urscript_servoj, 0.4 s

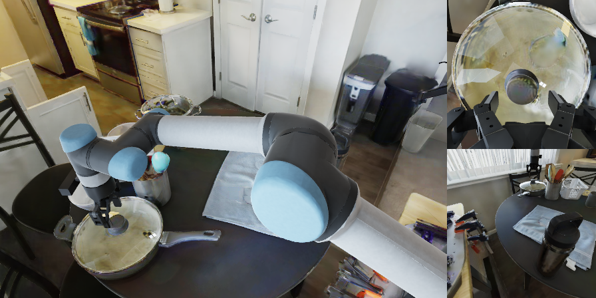R joints -162 -26 39 -102 -90 -19, 782 390 162, 0 -1 -100, 60 -80 1, 66. Camera 203 549 825, 51 -57 -64, -75 -66 -1
servoj([-2.8306, -0.4540, 0.6759, -1.7882, -1.5764, -0.3370])
rq_move(56)

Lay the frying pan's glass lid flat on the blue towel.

servoj([-2.8278, -0.4201, 0.7023, -1.8479, -1.5760, -0.3323])
rq_move(55)
